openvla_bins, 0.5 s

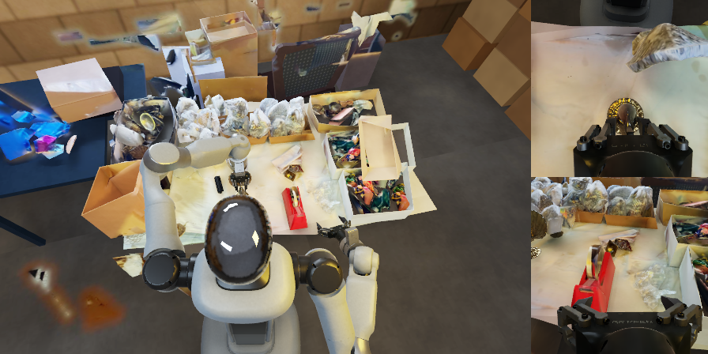R 274 186 1284, -23 -37 90, 96 -25 15, 102. L -118 69 1428, 0 66 75, -99 10 -9, 33. Camera 1368, 2 -52 -86

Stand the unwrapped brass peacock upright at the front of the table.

128 128 128 128 128 128 255 143 162 141 129 128 130 23
